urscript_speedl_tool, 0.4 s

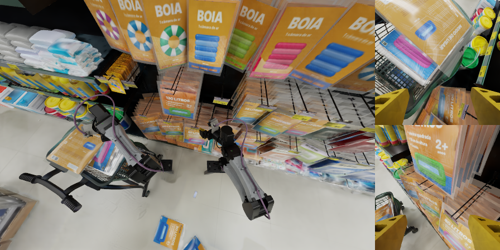R 111 696 317, -57 37 73, 81 12 57, 68. L -477 611 251, -70 71 7, -29 -36 89, 70. Camera 1731, -1 90 43, 100 1 0

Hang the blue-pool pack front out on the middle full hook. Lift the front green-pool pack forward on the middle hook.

speedl(in_tool([0.003, 0.029, 0.072, 0.02, 0.39, -0.08]), a=5) # right
rq_move(93) # right
speedl(in_tool([0.084, -0.043, 0.114, 0.29, 0.44, -0.92]), a=5) # left
rq_move(80) # left
